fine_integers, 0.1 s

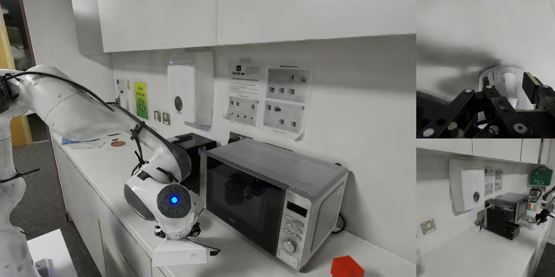R 428 -275 43, 34 51 -79, -83 56 0, 39. Camera 97 -785 576, 63 71 -31, 75 -66 2
42769,-27538,4273,-11877,22371,4091,3949

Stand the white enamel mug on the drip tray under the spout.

42725,-27364,4399,-11878,22350,4089,3940
